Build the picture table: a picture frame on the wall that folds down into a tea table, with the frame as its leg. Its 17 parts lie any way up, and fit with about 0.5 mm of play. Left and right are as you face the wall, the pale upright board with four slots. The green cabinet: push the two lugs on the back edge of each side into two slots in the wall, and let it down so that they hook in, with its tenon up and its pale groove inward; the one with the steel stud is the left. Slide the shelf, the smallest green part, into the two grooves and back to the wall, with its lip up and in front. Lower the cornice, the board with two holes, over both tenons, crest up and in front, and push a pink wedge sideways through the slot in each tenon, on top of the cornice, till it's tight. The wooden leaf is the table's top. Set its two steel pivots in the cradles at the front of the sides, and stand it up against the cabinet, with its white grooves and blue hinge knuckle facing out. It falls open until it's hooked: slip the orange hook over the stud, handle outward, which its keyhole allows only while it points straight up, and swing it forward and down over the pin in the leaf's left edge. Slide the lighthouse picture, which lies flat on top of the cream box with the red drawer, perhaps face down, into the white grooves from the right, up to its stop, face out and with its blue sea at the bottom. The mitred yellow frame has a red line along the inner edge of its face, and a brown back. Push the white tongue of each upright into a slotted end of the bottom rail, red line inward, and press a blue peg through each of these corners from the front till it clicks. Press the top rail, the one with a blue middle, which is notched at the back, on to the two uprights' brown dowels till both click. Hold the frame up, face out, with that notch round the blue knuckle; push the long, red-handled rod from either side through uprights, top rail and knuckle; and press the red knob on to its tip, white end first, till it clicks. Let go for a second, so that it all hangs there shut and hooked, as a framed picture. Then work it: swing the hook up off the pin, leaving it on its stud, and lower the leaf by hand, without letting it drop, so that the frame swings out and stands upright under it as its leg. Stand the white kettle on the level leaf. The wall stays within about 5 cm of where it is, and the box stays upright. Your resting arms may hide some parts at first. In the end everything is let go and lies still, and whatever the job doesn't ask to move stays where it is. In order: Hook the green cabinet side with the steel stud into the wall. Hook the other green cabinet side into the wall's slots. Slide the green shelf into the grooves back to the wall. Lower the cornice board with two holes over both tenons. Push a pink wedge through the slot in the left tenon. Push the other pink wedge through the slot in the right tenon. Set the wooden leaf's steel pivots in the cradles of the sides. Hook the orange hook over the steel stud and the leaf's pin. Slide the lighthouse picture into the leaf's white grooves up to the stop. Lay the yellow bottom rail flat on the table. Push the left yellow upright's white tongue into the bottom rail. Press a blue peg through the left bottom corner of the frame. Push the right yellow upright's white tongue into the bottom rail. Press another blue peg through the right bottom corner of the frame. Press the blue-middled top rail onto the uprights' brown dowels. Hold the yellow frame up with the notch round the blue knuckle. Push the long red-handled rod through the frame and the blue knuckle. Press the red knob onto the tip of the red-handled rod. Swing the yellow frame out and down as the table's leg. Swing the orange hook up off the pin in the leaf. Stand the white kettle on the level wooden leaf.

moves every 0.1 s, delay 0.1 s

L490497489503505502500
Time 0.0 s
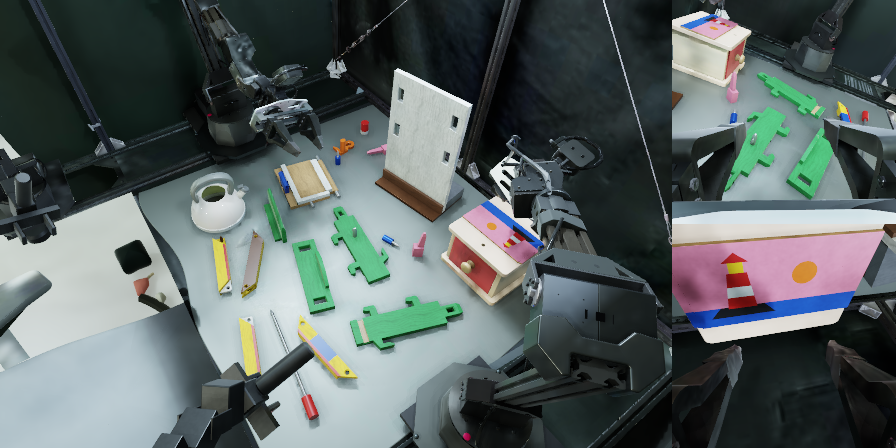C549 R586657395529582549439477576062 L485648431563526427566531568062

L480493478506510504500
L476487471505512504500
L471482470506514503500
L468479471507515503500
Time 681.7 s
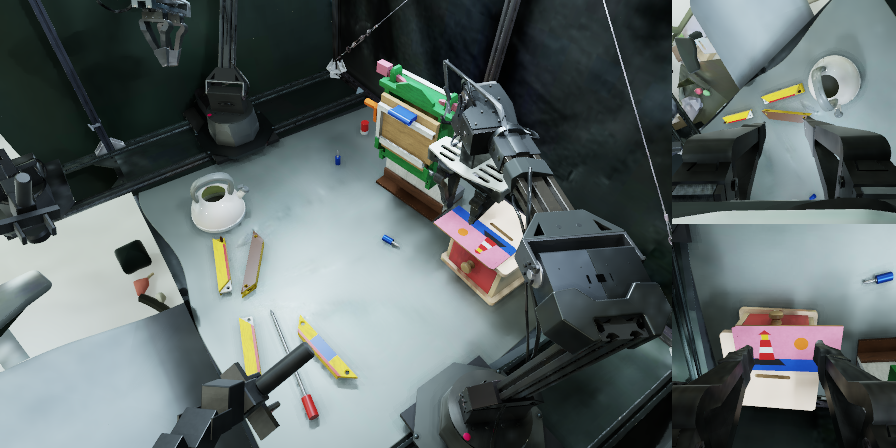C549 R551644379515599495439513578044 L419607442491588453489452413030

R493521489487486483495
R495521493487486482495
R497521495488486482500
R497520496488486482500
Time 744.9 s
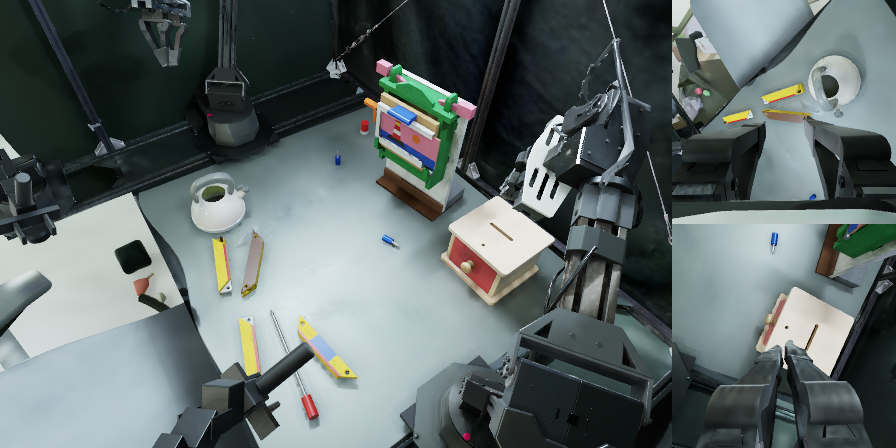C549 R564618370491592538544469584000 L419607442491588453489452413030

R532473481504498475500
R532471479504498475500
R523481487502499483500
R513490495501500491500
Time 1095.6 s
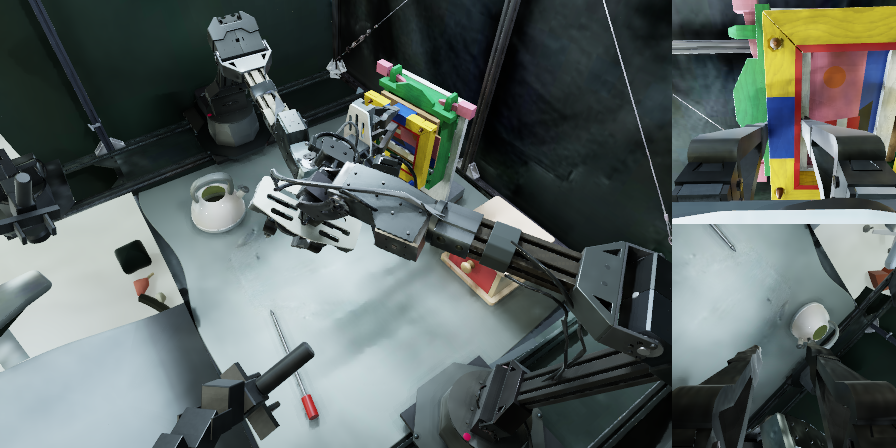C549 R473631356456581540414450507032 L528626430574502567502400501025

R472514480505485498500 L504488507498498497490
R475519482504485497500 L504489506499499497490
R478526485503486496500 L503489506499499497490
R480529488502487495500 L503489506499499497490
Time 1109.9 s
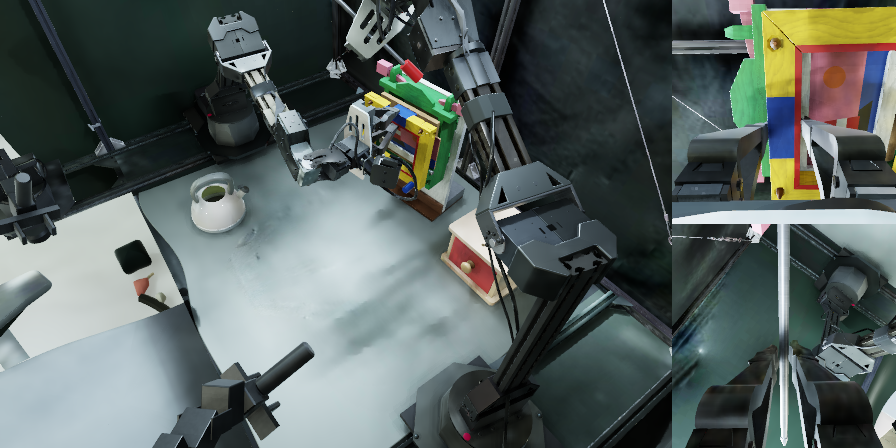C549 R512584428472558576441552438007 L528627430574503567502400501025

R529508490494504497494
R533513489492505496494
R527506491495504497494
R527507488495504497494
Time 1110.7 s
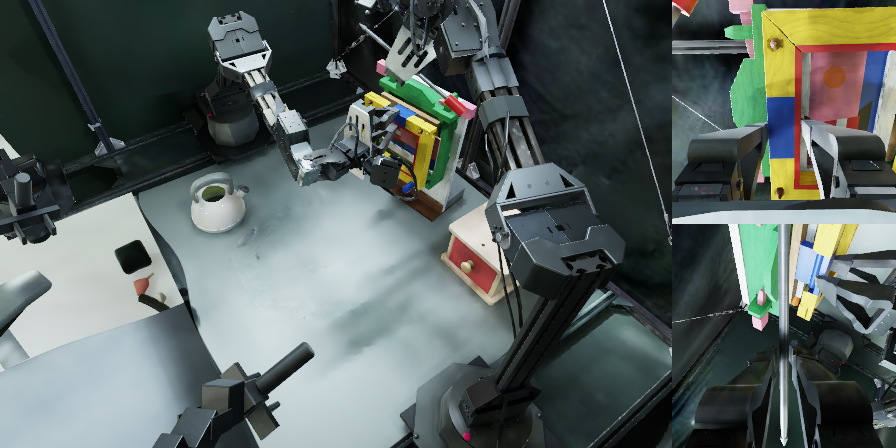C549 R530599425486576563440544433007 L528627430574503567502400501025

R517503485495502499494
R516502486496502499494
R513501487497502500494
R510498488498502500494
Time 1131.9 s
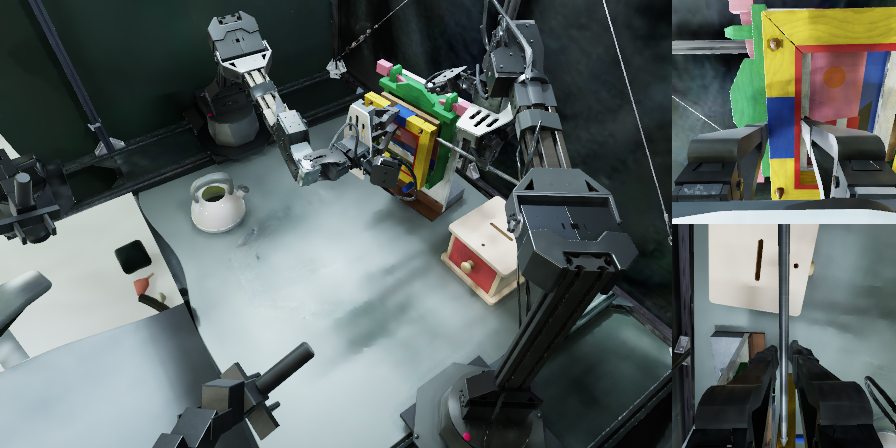C549 R562628395503600500429502429007 L528627430574503567502400501025

R499497500
R499496501
R499497500
R499497501
R499497500
R499497500
R499497500
R499498500
R499497500
R499498501
R500498501
R499498501
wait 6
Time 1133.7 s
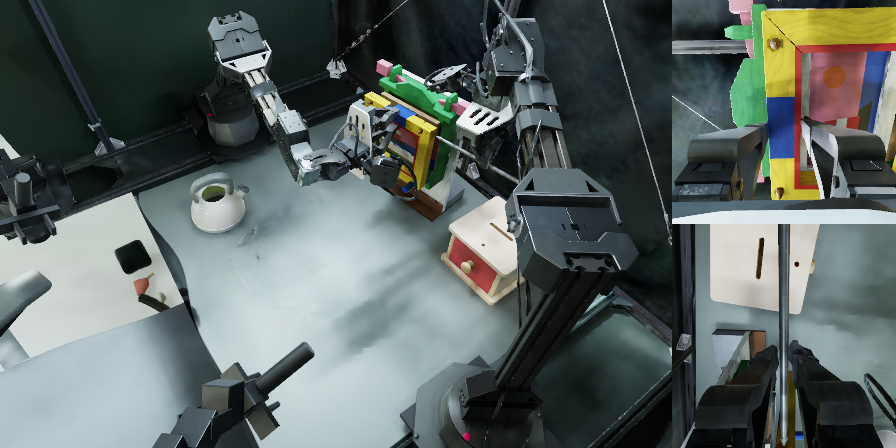C549 R562627396503600501430503429007 L528627430574503567502400501025

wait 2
R499500501
R498500503
R496500505
R496502506
R496504506
R496505506
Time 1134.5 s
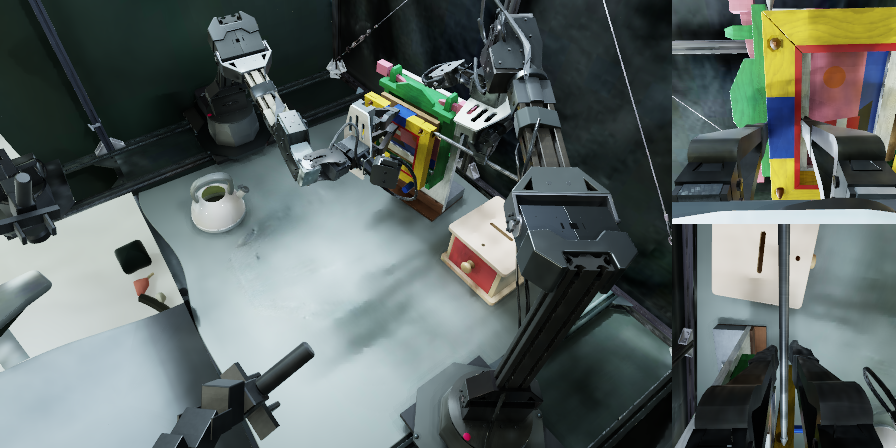C549 R560626397503600502430504429007 L528627430574503567502400501025

R496505507
R495505508
R493505508
R491505509
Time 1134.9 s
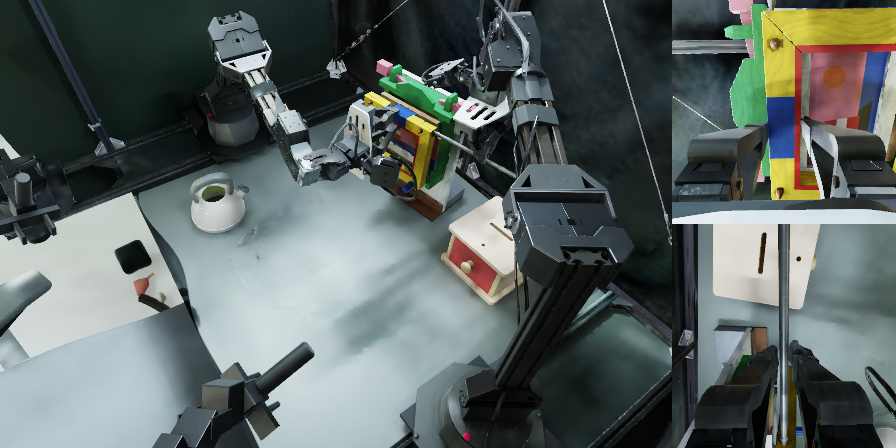C549 R561626397503600501429503429007 L528627430574503567502400501025

R491505509
R491505508
R490505508
R491505508
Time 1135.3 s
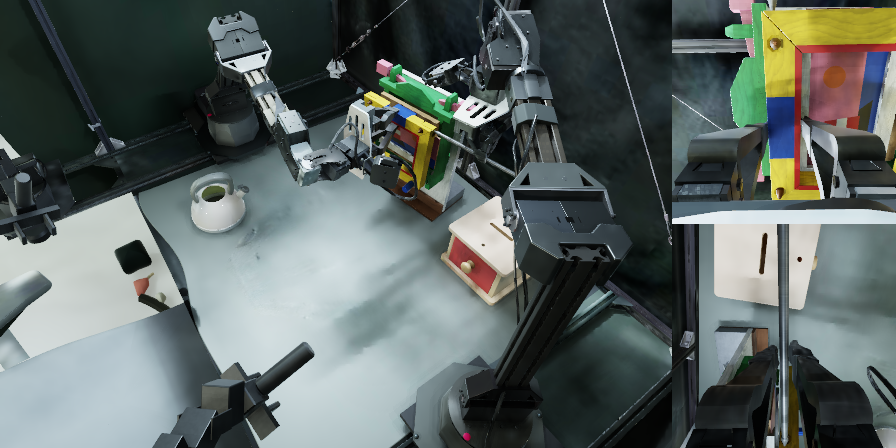C549 R561626398504600501429503430007 L527627430574502568502400501025

R491505507
R490505507
R491505507
R490505507
R491505508
R490505507
R490506507
R490506507
R491505507
R490505507
R490506507
R490506507
R490506507
R490505507
R490506506500499502494
R489507505
R489508505499499502494
R489509504498499503494
R489509504498499502494
R489509505498499502494
R490508505
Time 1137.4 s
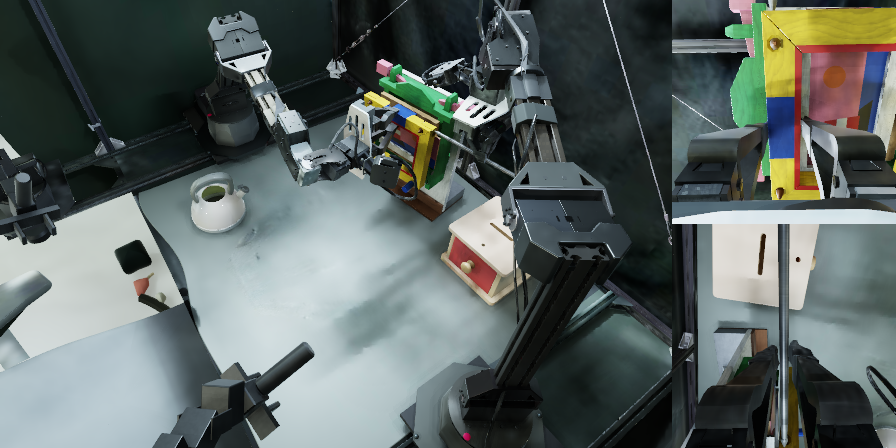C549 R561626397503600500428502430007 L527627430574502568502400501025

R490508505
R490507505
R490508505
R490507505
R490507505
R489508505
R490508505
R490507505
R489507505
R490508505
R490507505
R489507505
R490508505
R490507505
R490507505
R490508505
R490507505
R490507505
R490507505
R494507501
R498507497
R502507493
R506506489500499500494
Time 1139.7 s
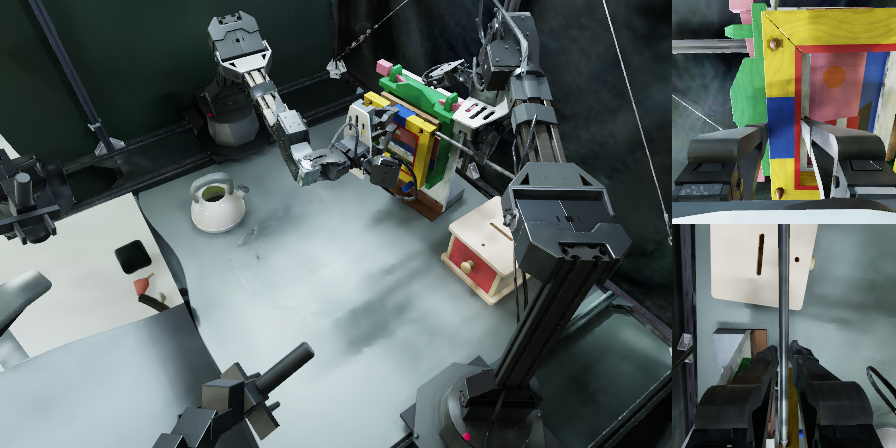C549 R561627397502600500429502430007 L528627430574503567502400501025

R510505487
R514504485
R516505485
R517505485
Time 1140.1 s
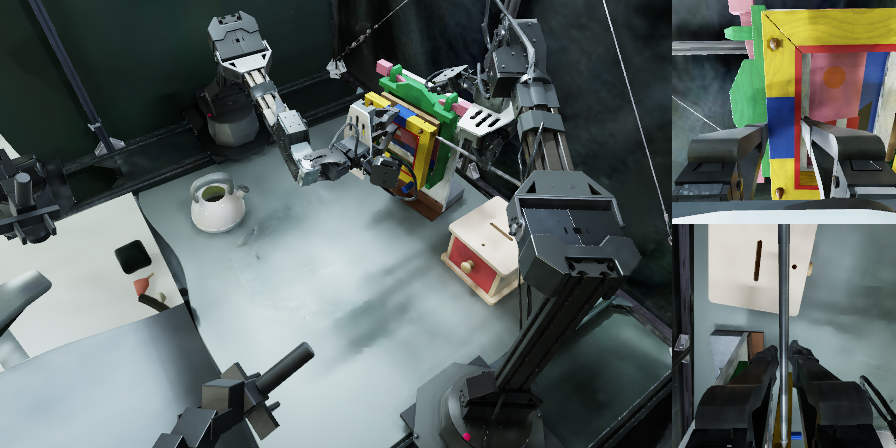C549 R563627393503600501430503429007 L528627430574503567502400501025

R510506492
R503506499
R499506503
R497506505
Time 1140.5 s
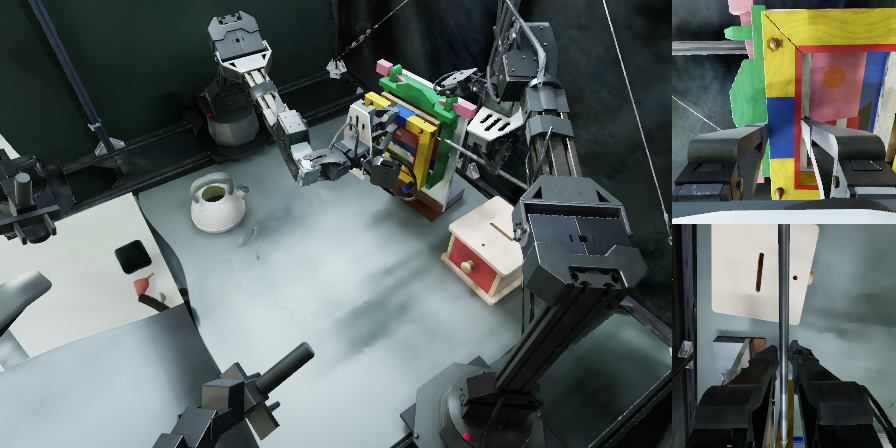C549 R565627392503600501429503429007 L528627430574503567502400501025

R495506506
R495505508
R495505508
R495505508
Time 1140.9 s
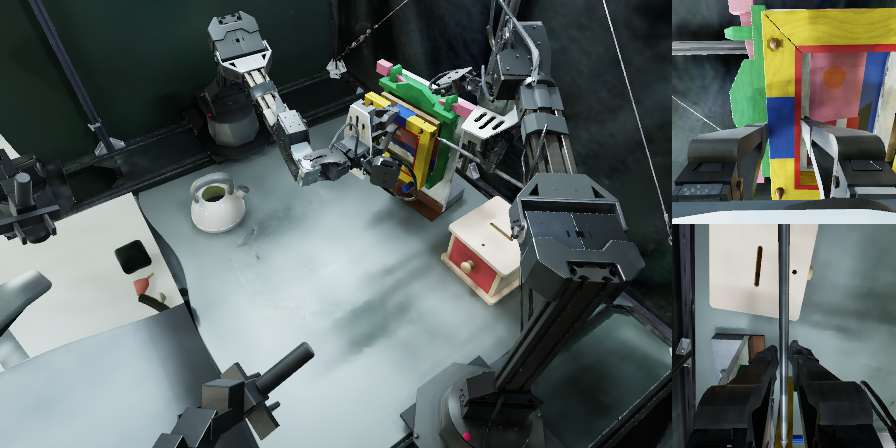C549 R563628394503600501429502429007 L528627430574503567502400501025

R497505506
R497505506
R497505507
R497505506
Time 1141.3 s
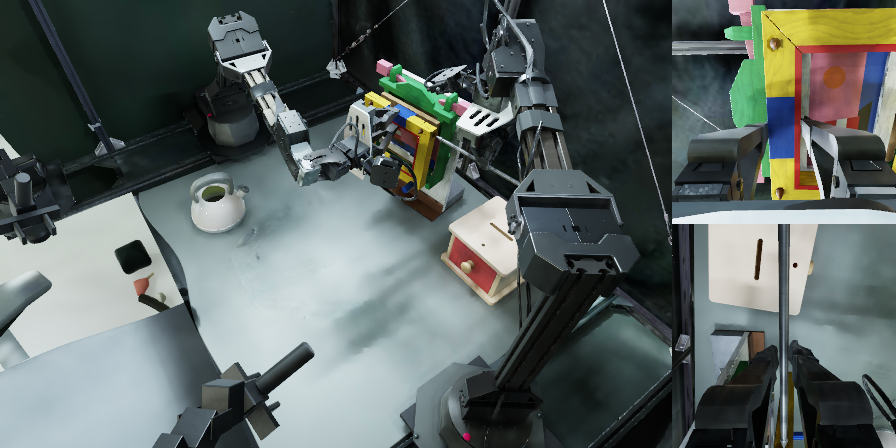C549 R561628396503600501429502429007 L528627430574503567502400501025

R499504503
R500504502
R501504502
R501504501
R501504501
R501504502
R501505501
R501505501
R501505501
R501505501
R501504502
R501505501
R501505501
R501505501
R501505501
R501504501
R501504501
R501503501
R501504501
R501503501
R499503502
R498503504
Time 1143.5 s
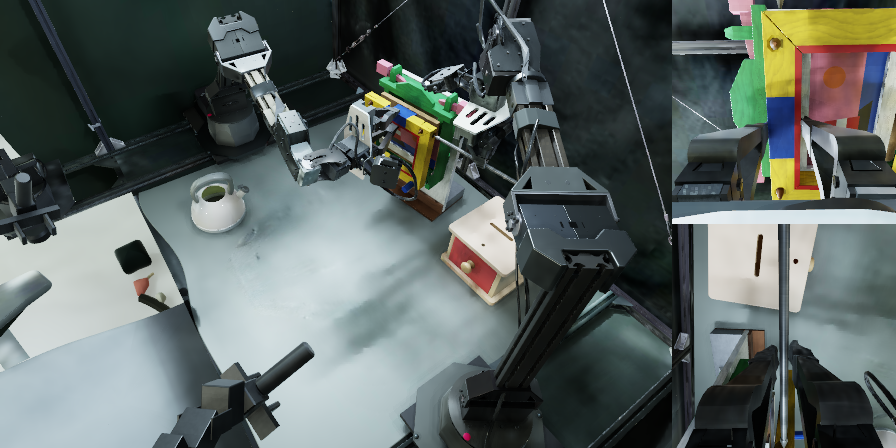C549 R561628396503600500429502429007 L528627430574503567502400501025

R497503505
R497503505
R497502505
R497502505
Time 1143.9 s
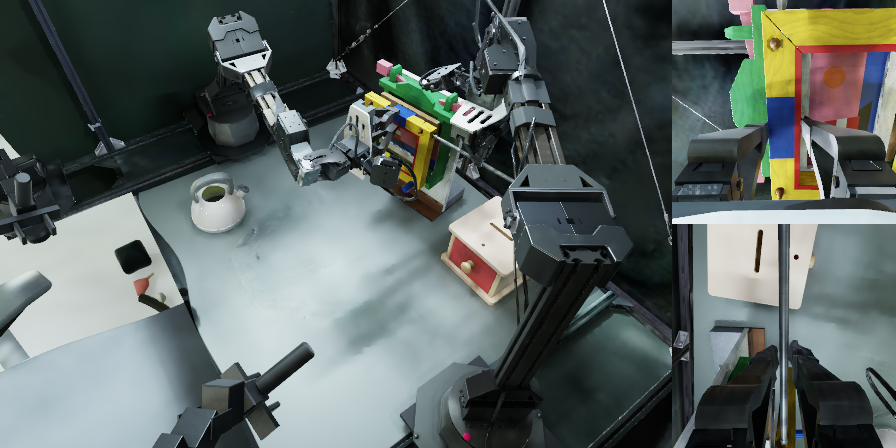C549 R560628398503600500429502429007 L528627430574503567502400501025

R496501506
R496503505
R497503504
R499502502
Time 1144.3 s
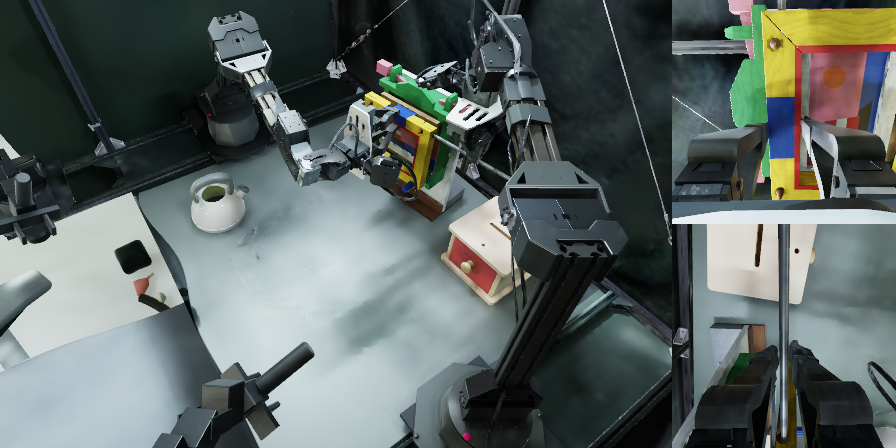C549 R558628399503600500429502429007 L528627430574503567502400501025

R500502501
R501502501
R501502501
R501502501
R501502501
R501503501
R501503501
R501502501
R500503500
R500503501
R501503501
R501503501
R501503501
R501503501
R500502500
hold
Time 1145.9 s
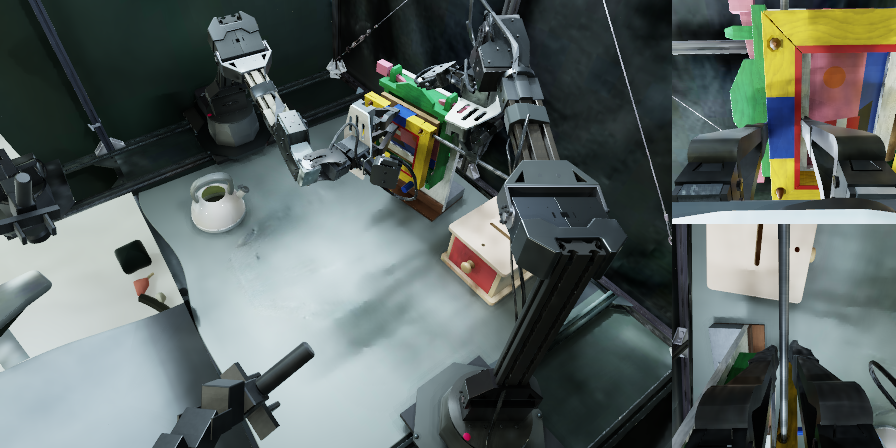C549 R558629399503600500429502429007 L528627430574503567502400501025

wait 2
R498501503
R495501505
R493500507
R492500508
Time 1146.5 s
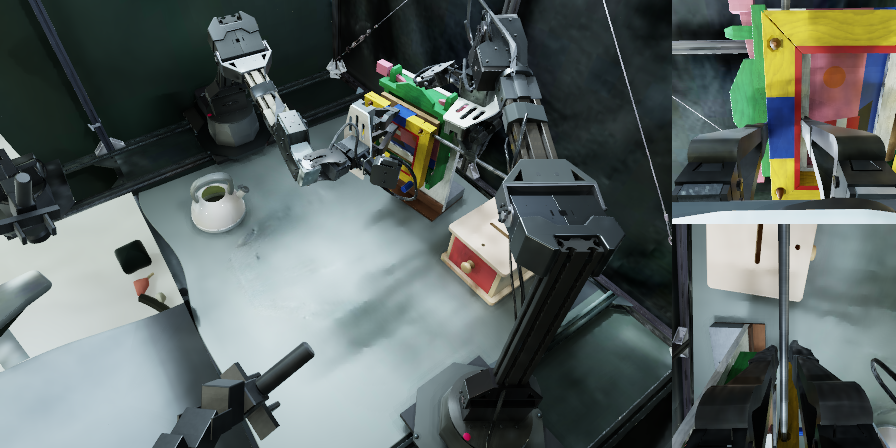C549 R557629401503600500429502430007 L528627430574503567502400501025

R492499508
R493499508
R492499507
R492500508
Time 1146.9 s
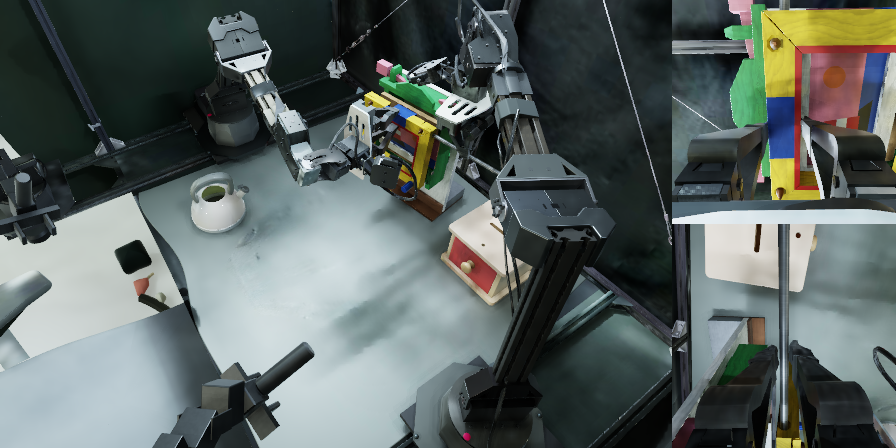C549 R555629404503600499429502430007 L528627430574503567502400501025

R493499507
R493499508
R494499507
R494499506
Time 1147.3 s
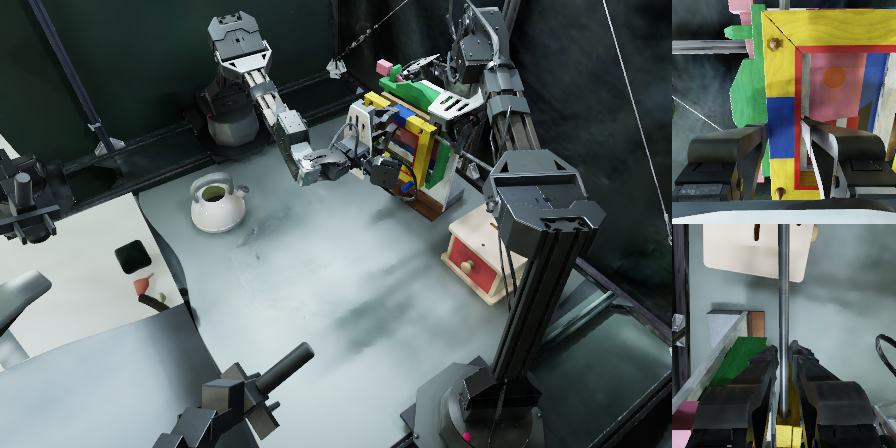C549 R552629406503600499429502429007 L528627430574503567502400501025

R495499505
R495499505
R494499506
R494499507
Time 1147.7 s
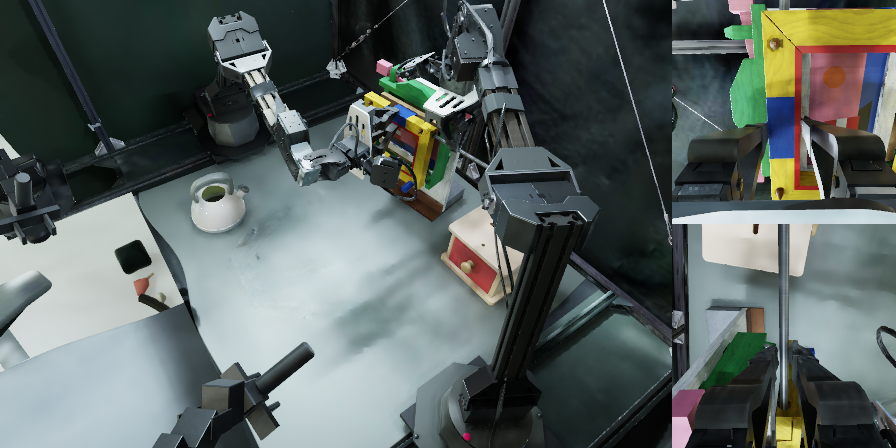C549 R551628407503600498429501429007 L528627430574503567502400501025

R495500505
R496500505
R496500505
R496501505
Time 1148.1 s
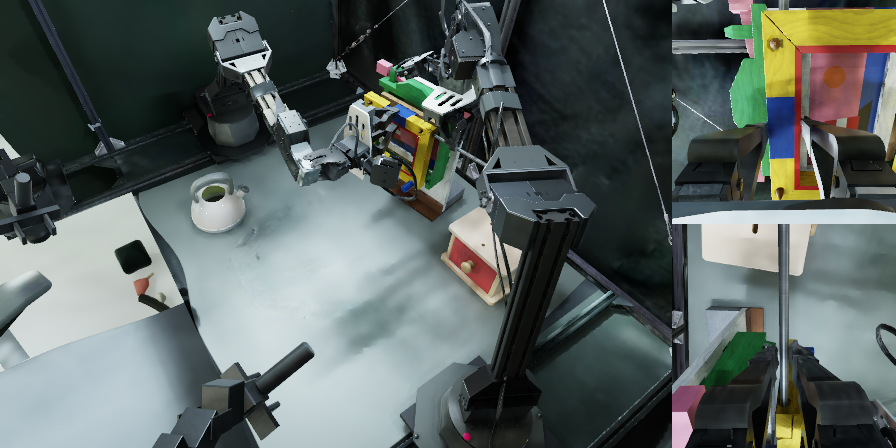C549 R551628408503600498429501430007 L528627430574503567502400501025

R496501504
R496500504
R496500504
R496501504
R497500504
R497501505
R496501504
R497500504
R497500504
R497500504
R497500504
R497500504
R497500504
R498500502501500500494
R500501499500500500494
R499501500500500500526
R499502500500500500526
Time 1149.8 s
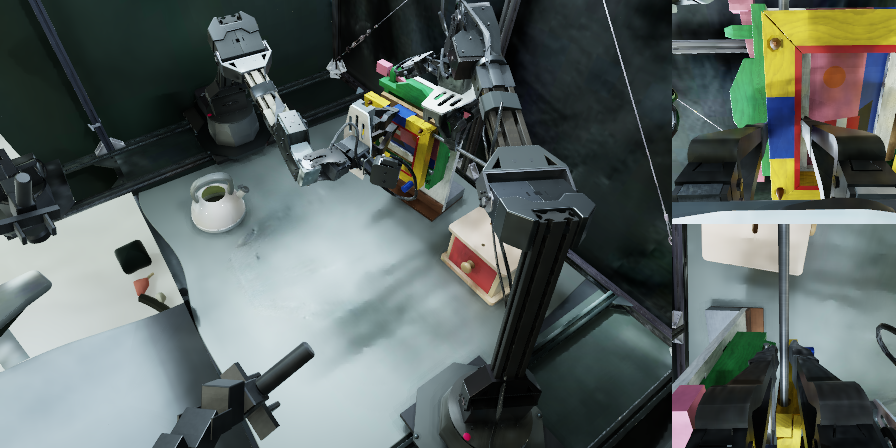C549 R551628408504600498429501430013 L528627430574503567502400501025

R499501500500500500519
hold
hold
hold
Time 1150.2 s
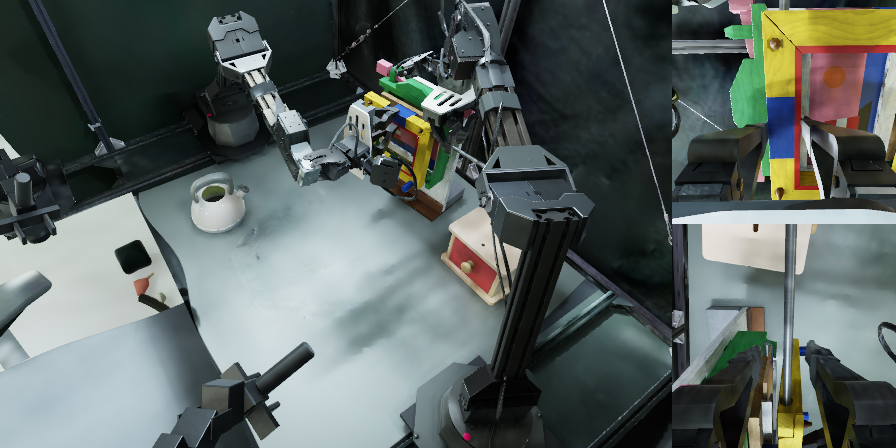C549 R551629408504600498429501430031 L528627430574503567502400501025

R500501498
hold
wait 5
R500494499
R498489500
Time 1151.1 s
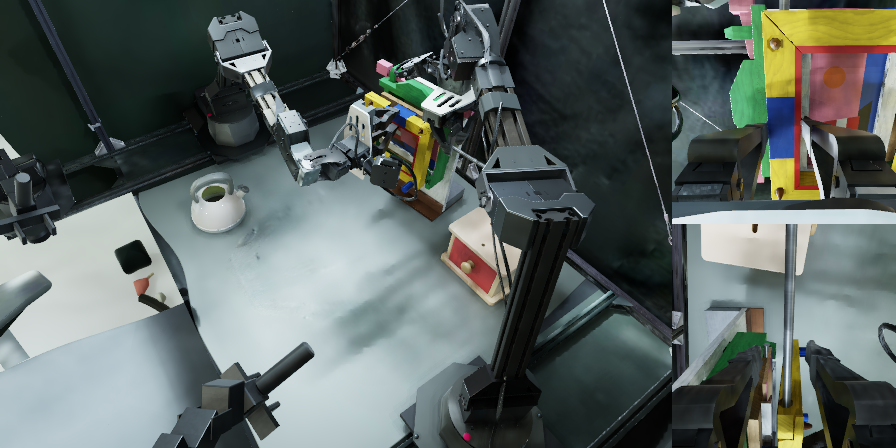C549 R551629408504600498429501430031 L528627430574503567502400501025

R499484501
R499483502
R499489503
R500495503
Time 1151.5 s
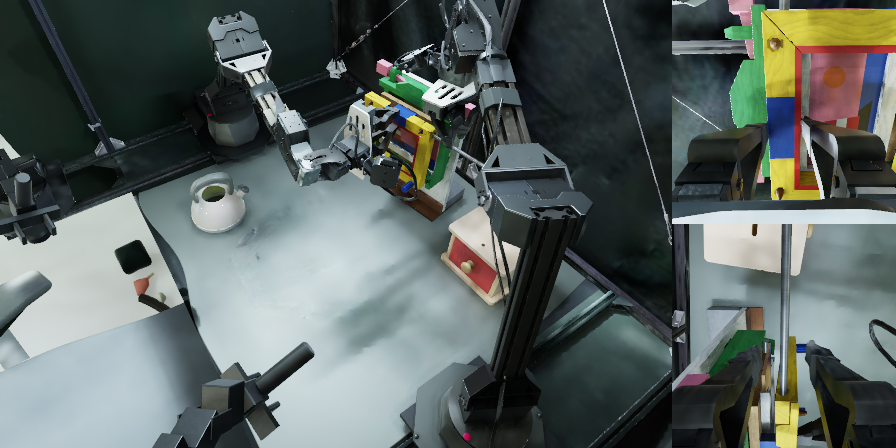C549 R550624407504600497429501430031 L528627430574503567502400501025

R500498503
R500499502
R500499503
R500498503
R500498503
R500499503
R500499503
R500499502
R500499502
R500499502
R500498502
R499499502
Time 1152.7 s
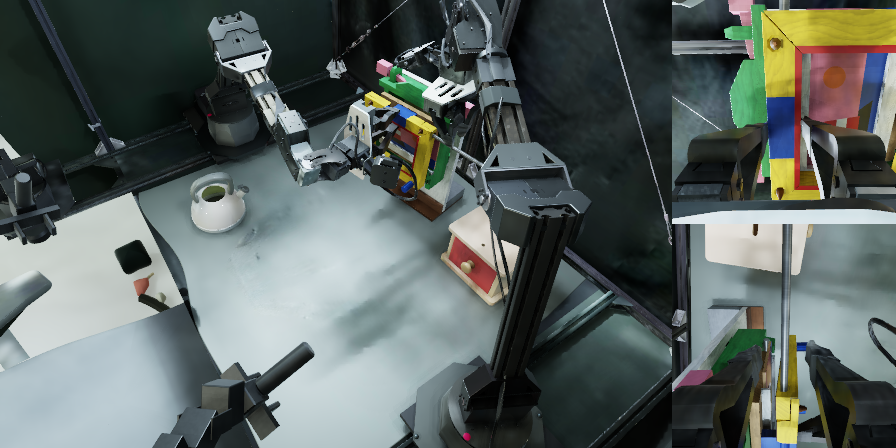C549 R550624407504600497429501430031 L528627430574503567502400501025

hold
hold
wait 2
R500499501
hold
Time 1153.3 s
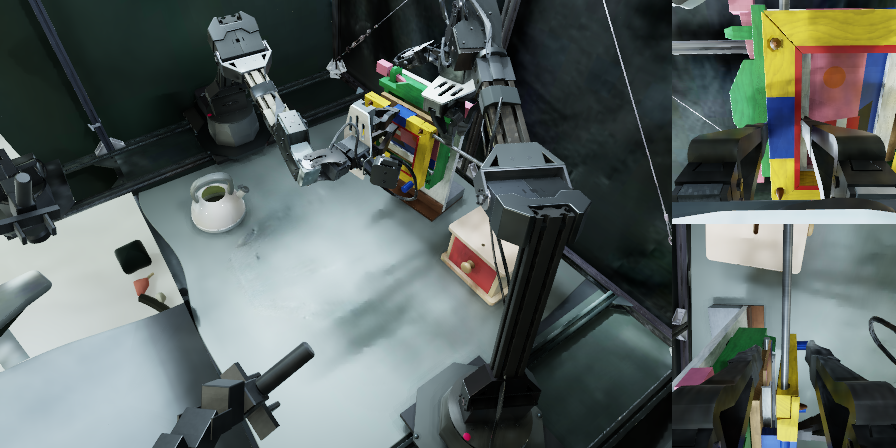C549 R550624408504600498429501430031 L528627430574503567502400501025

hold
R505499497500499504500 L500499500
R511497493501499508500 L500496500
R516495489501499511500 L500495500
R522493486501501512500 L500494500
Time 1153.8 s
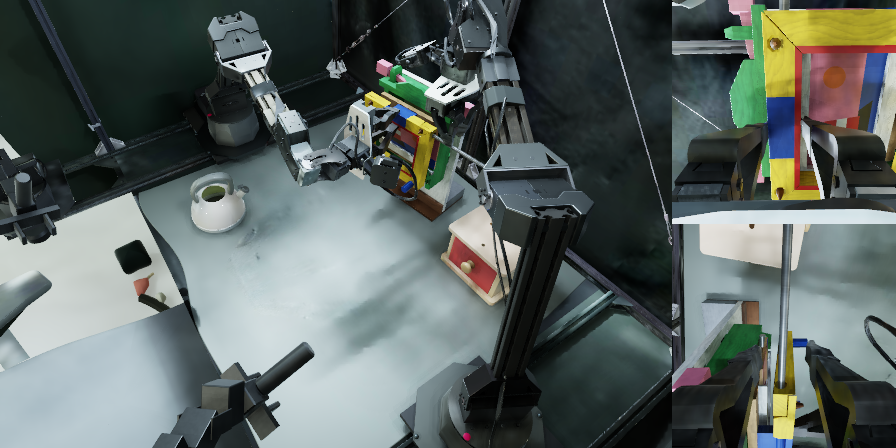C549 R551623407496600498431496428031 L528627430574503567503400501025

R523490481503500516500 L500492500499500501490
R523488477505499520500 L500491500
R523485476508500521500 L500492500
R522484476510502521500 L500491501
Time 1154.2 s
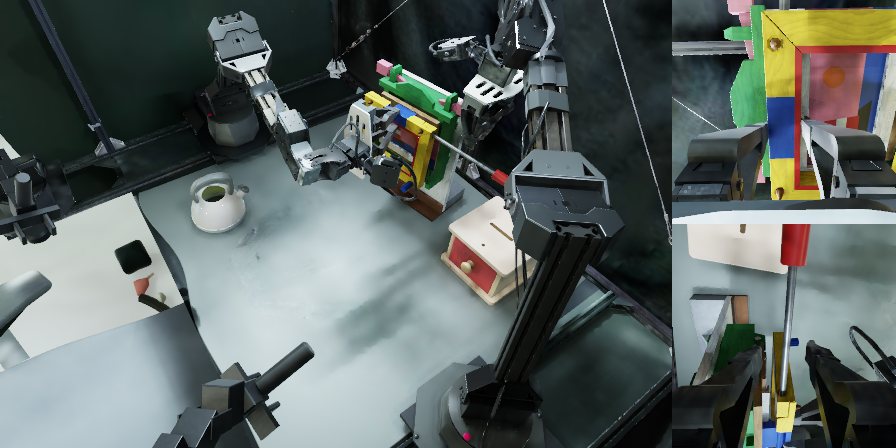C549 R559620401475597503433485427031 L528627430574503567504400501025

R517482477512502521500 L500492500
R515481478514502520500 L500491501
R512480480516502519500 L500492501
R511479482517503518500 L500492500
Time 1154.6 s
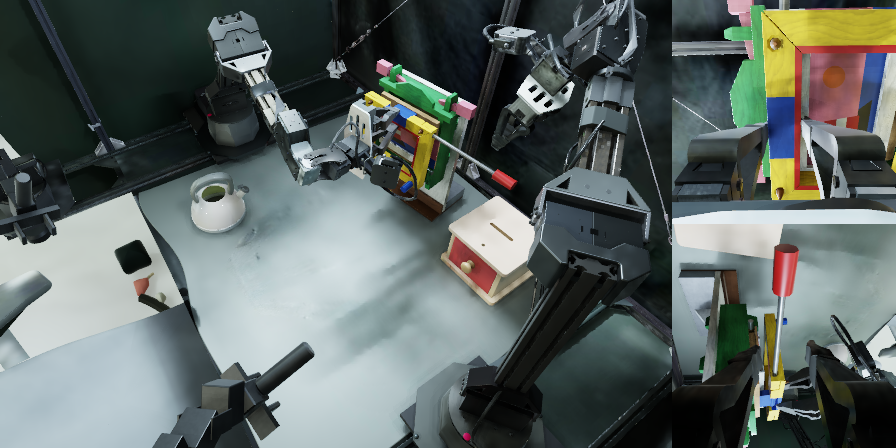C549 R565613393454587519436482425031 L528627430574503567504400501025

R510479483518504516505 L500493499
R510480485519505515505 L500495500
R510481486520505513500 L500497500
R511483488520506512500 L500498501
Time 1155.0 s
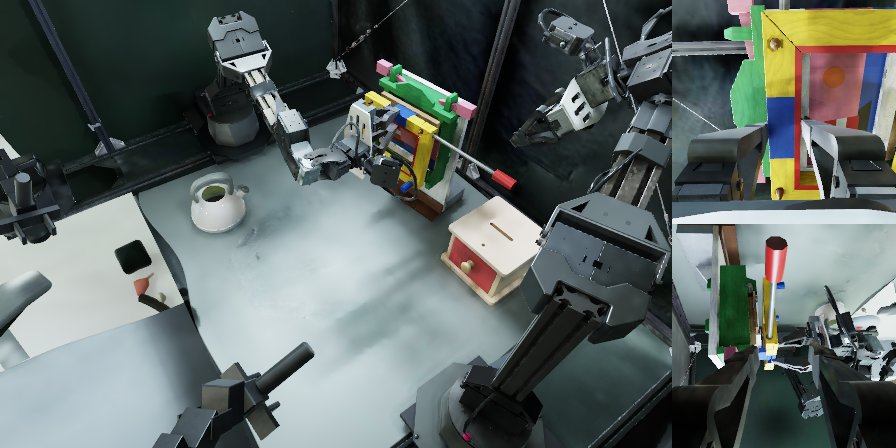C549 R569605388442571540436489424036 L528627430574503567504400501025

R512488489520507511500
R513493491521508510500 L500498501
R510512494516507508500 L500498500
R508529497510505506500 L500498501
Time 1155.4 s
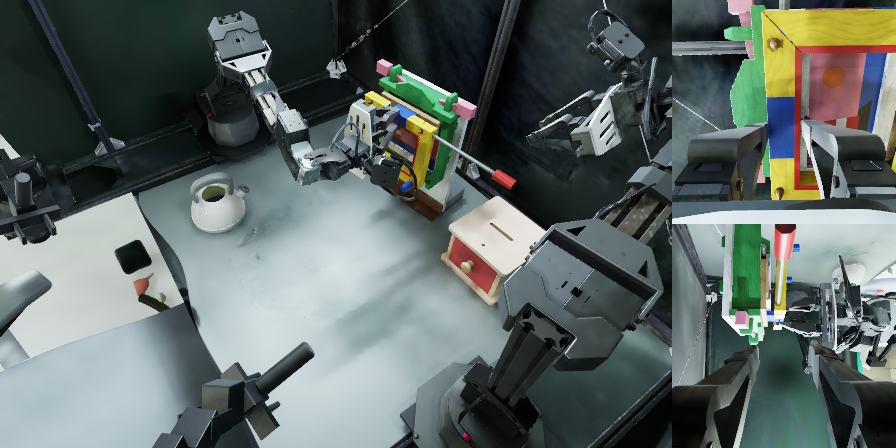C549 R573603385440553559431502428036 L528627430574503567504400501025

R506538499506504505500 L500498501
R504526499504503504500
R503523498501503503500 L500498501
R500522498500502503500 L500498501
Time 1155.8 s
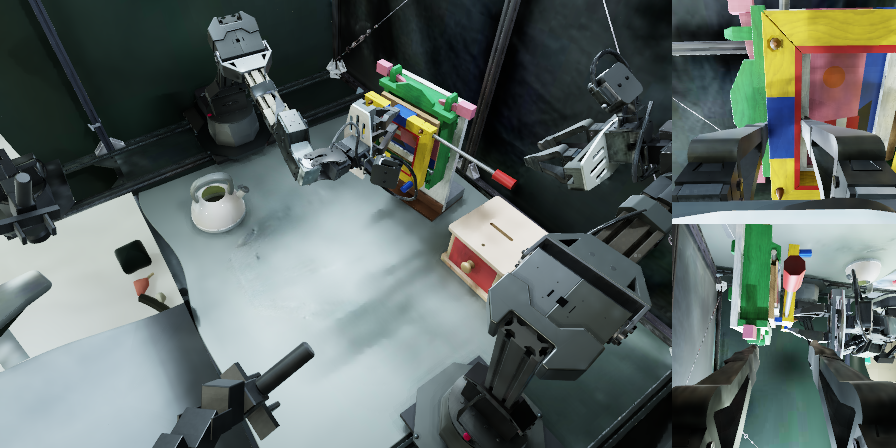C549 R574613384440549564429505430036 L528627430574503567504400501025

R500523498 L500498500
R500521498 L500498501
R501517498
R500514498 L500498501
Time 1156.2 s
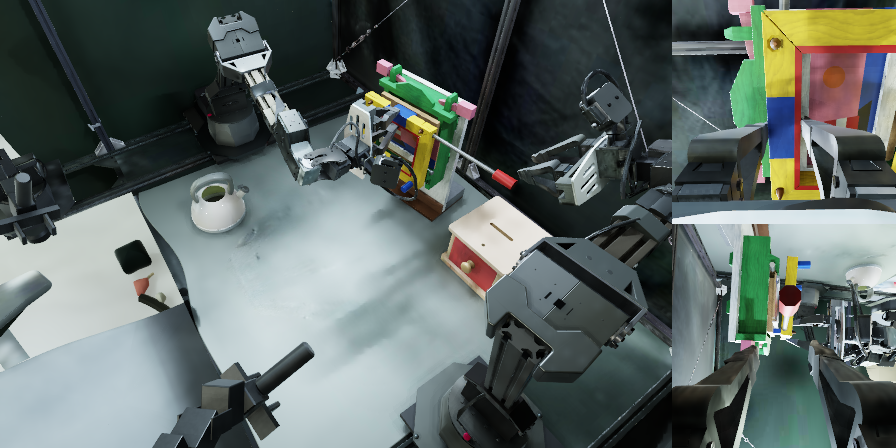C549 R573619384440548564429504430036 L528627430574503567503400501025

R501513498 L500498500
R501512498 L500498500
R501512498
R501512498 L500498500
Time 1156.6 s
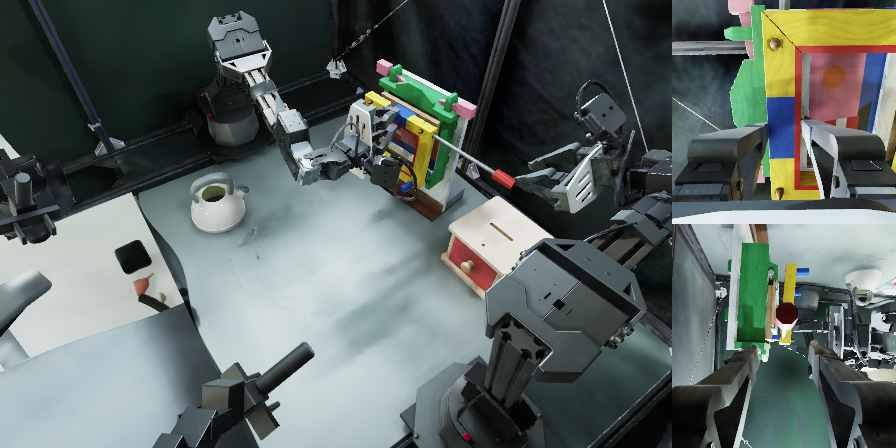C549 R573622384440548564429504430036 L528627430574503567503400501025

R501510499
R502507499
R502505499
R502504499 L500498500
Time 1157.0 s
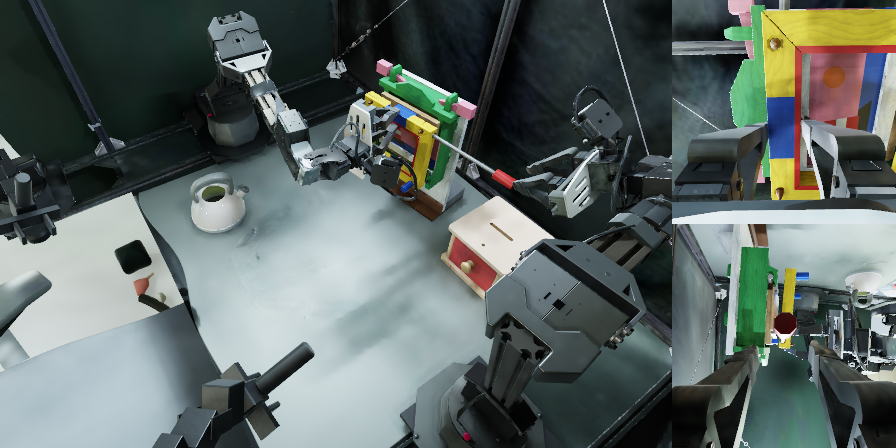C549 R573623384440548564429504430036 L528627430574504567504400502025

R502505499 L500498500
R501504499
R502504499 L500498501
R501503499 L500498500
R501504499 L500498500
R501503499 L500498500
R501504499 L500498501
R501504499 L500498500
R501504499 L500498501
R502504499 L500498501
R501503499 L499498500
R501504499
R497507502 L500498501
R494509505499501503500 L500498501
R493510506499501503500
R492509506500500504500 L500498501
R493508505500500504500
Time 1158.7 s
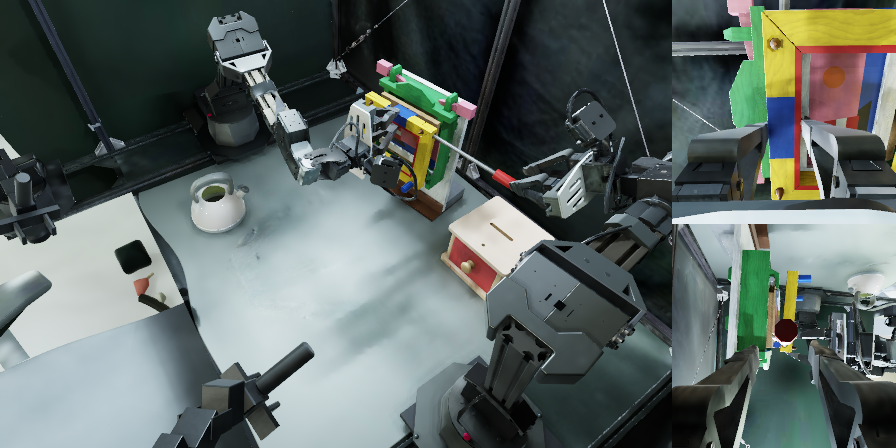C549 R572625385441548564428504431036 L528627430574504567504400502025

R493508505500500504500 L499498500
R495507504499500503500
R495508504499500503500
R494508505499500503500 L500498501
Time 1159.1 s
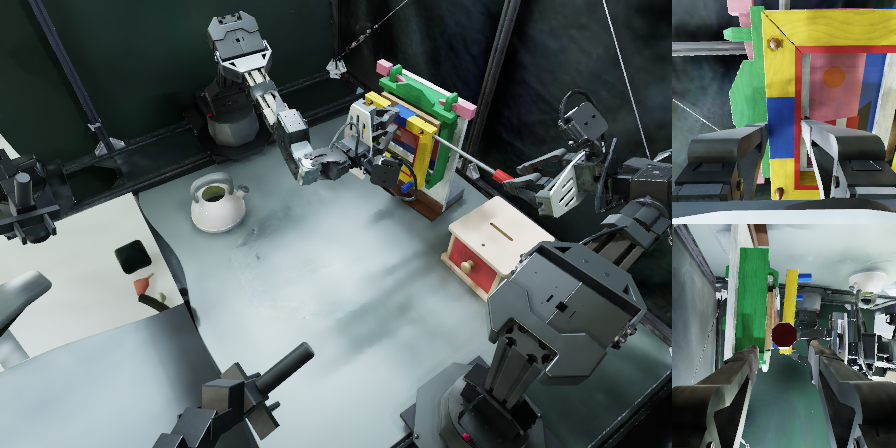C549 R570626387440548565428504431036 L528627430574504567504400502025

R494508504499500503500 L500498500
R496507503499500504500 L500498500
R498505501499501503500 L500498501
R498506501499501503500 L500498500
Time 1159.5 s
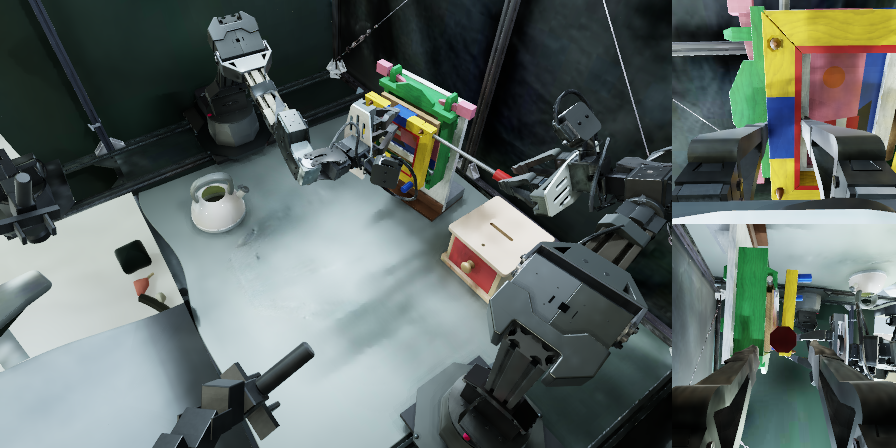C549 R569627388440548565428504431036 L528627430574504567504400502025

R498505501499500503500
R498504500499500503500 L500497501
R498504500499500503500
R499504500499500503500
R499505500499500503500 L500497501
R499504500499500503500
R499504500499500503500
R499504500499500503500
R499504500499501503500
R499504500499500503500 L500498501
R499504500499500503500 L499498500
R499504500499501503500 L500498501
R498504500499500503500
R499504500499500503500 L500498501
R499504500499500503500
R499502500500500502500
R500501499500500500500 L500498501
R500501500500500500464
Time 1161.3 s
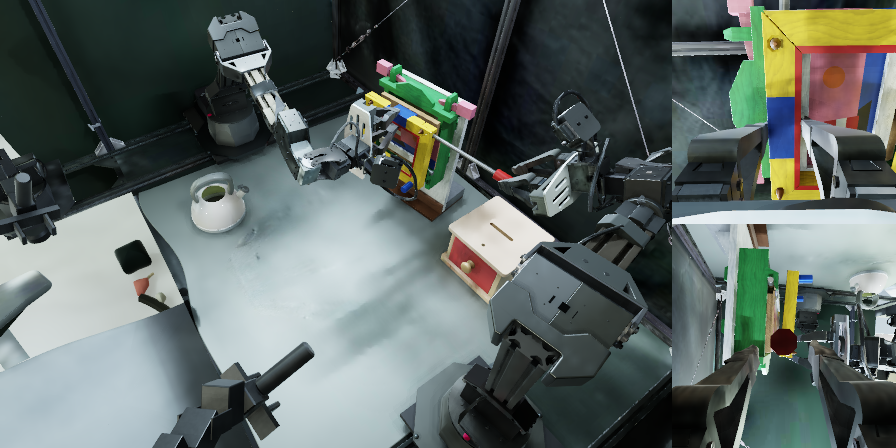C549 R569627388441548565428504431036 L528627430574504567504400502025

R500502500500500501464
R499501500500500501478
R499501500500500501483
R499500501500500501483
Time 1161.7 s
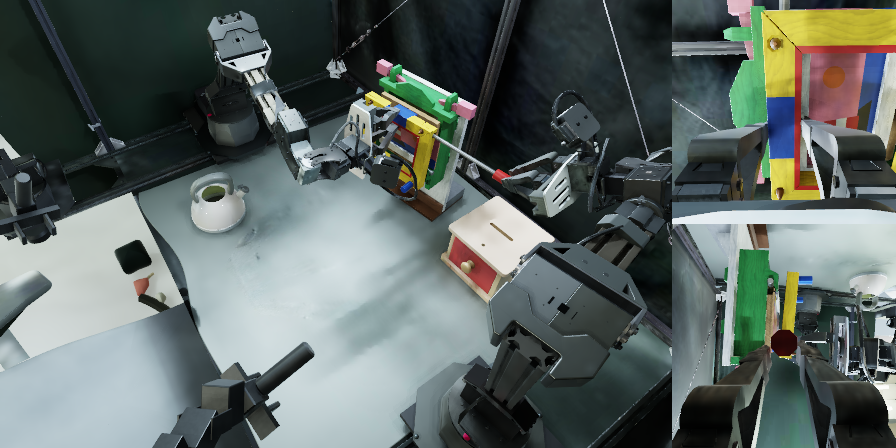C549 R569627388441548565428505431018 L528627430574504567504400502025

R500501500500500501483
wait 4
R499502500
hold
hold
hold
R498501502
R497502503
R496501504
R494501505
R493501506
R492500507
R490500508
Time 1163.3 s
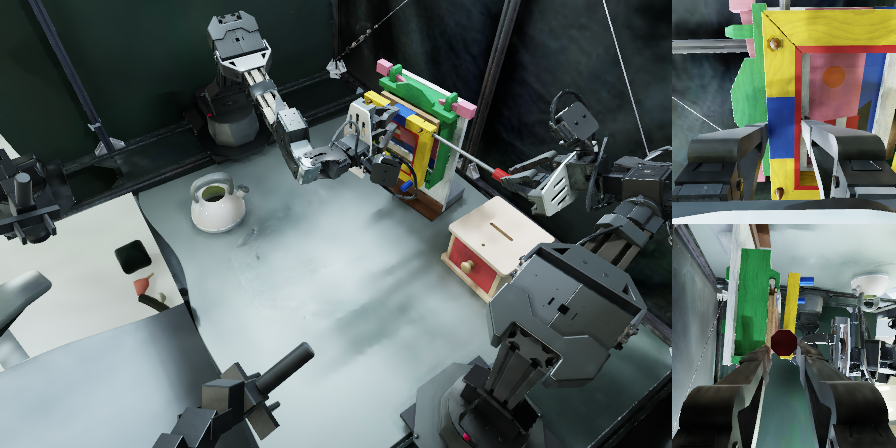C549 R569627388442548565428506431018 L527627430573504568504400502025

R489499508
R488499508 L501501498
R487499509 L501500498
R487499508500498502490 L502500498
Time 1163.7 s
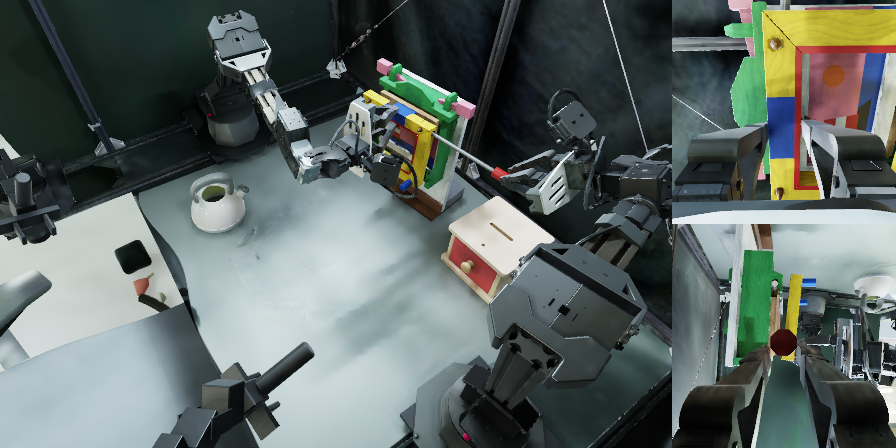C549 R569628389443549566427506432018 L527627431573504569504400502025

R487498507500498503490 L502501497
R487499506500498503490 L502501496
R487499506500498503490 L502501496
R487498506500498503490 L502502496
R487498506500498503490 L502500496
R486498506500497503490 L502501495
R487498506500497503490 L502500496
R487498506500497503490 L502501496
R487498506500497503490 L502501496
R487498506500497503490 L502501496
R487498506500497502490 L502501496
R486498505500497503490 L502501496
R487498506500497503490 L502501496
R487498506500497502490 L502501496
R487498506500497503490 L502501496
R487498506500497503490 L502501495
R487498506500497502490 L502501496
R486497504500496502490 L502502496
R486496502500496502490 L501503495
R486495500500495503490 L501503495
R486494499500495503490 L501502495
